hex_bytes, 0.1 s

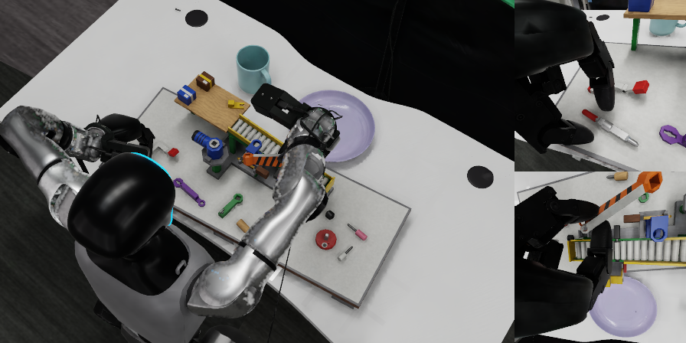R 51 1181 718, -59 73 -35, 17 53 83, 7, tips -8 78 128, -6 95 127, -48 45 62. L -249 1306 781, 14 97 -21, -66 -7 -75, 28, tips 5 -70 131, 6 -103 130, -40 -46 63. Camera 1383, 0 86 50, 100 0 0

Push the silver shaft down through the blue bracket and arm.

800800800800800800FFF8008008008008008008008008007FA7FA8267F47FF7E3BC7800800800800800800800800800
